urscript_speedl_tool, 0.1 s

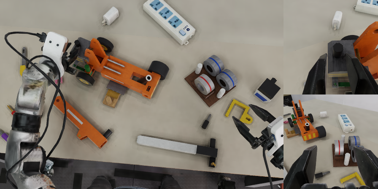R 243 775 211, -60 20 78, 79 0 61, 48. L -183 822 411, 36 52 77, 90 3 -44, 24. Camera 935, 0 95 32, 100 0 0

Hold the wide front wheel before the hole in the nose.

speedl(in_tool([0.000, 0.000, 0.000, 0.00, 0.00, 0.00]), a=5) # right
rq_move(105) # right
speedl(in_tool([-0.024, -0.026, -0.125, -0.02, -0.33, 0.58]), a=5) # left
rq_move(178) # left
